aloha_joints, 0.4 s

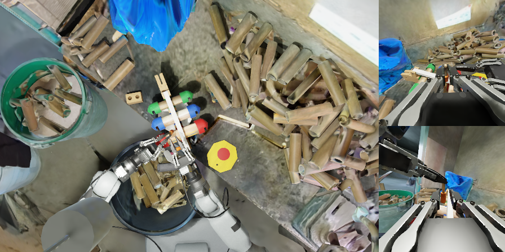R joints -60 76 -6 100 -3 6 12, 549 59 271, 89 43 17, 39 -90 21, 25. L joints 34 -35 9 -103 -46 9 22, 568 76 295, 60 -76 -24, -80 -58 -13, 8. Camera 518 -3 1321, 8 0 -100, -2 -100 0
[0.594, -0.615, 0.163, -1.797, -0.810, 0.152, 0.391, 0.08, -1.048, 1.323, -0.106, 1.744, -0.044, 0.105, 0.214, 0.25]

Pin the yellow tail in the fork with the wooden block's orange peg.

[0.594, -0.615, 0.163, -1.797, -0.810, 0.152, 0.391, 0.00, -0.948, 1.327, -0.163, 1.679, 0.004, 0.089, 0.255, 0.25]
